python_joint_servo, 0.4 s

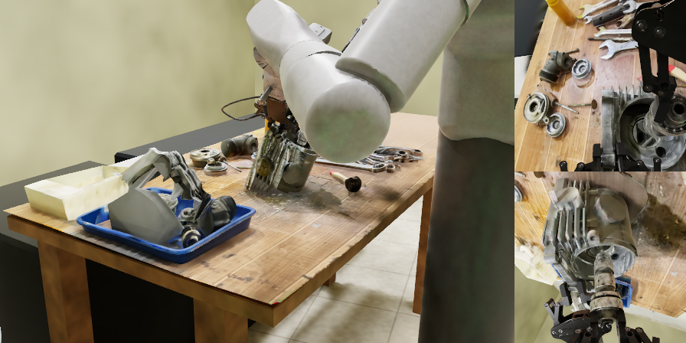R joints 53 61 -79 -136 -145 -45 -8, 314 -45 179, 38 56 -74, -92 16 -35, 19. L joints -23 41 46 -117 2 35 -41, 384 -3 141, 36 -67 -65, -91 -10 -40, 17. Camera -85 950 373, 45 -84 -30, -88 -47 0
right.servo_j([0.926, 1.065, -1.384, -2.368, -2.526, -0.780, -0.133])
right.gripper.move(0.019)
left.servo_j([-0.406, 0.722, 0.802, -2.039, 0.034, 0.613, -0.708])
left.gripper.move(0.017)

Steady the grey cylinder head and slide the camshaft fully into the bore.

right.servo_j([0.968, 1.032, -1.465, -2.289, -2.520, -0.708, -0.127])
right.gripper.move(0.000)
left.gripper.move(0.000)
